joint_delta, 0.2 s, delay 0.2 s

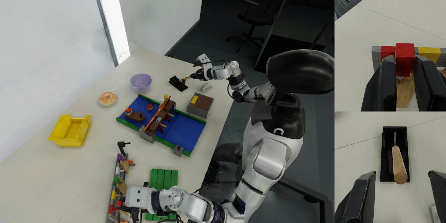R joints -39 -31 -23 -18 91 80 -78, 359 -261 152, 79 -30 -53, -34 -94 1, 42. L joints -11 45 39 -17 -60 61 28, 313 403 142, 82 44 -37, 48 -88 3, 13. Camera 143 435 701, 31 -56 -77, -88 -48 0

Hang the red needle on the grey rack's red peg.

R500500500500500500500499 L504508505503501500502487
